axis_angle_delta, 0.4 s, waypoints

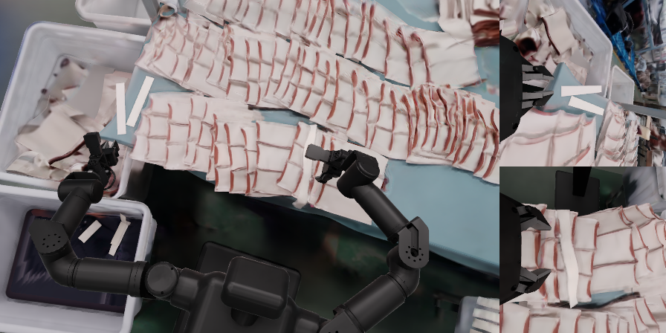R 514 -129 118, 0 26 -96, 100 2 1, 79. L 359 676 69, 64 30 -71, 42 -91 0, 24. Camera 151 39 1454, 21 6 -98, 31 -95 0

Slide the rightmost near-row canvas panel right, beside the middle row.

right position: 0.3 -1.0 -5.0; rotation: -0.16 0.42 -0.89 1.4; gripper: 8.0
left position: 0.0 -0.1 0.0; rotation: -0.64 0.76 -0.10 0.5; gripper: 2.3
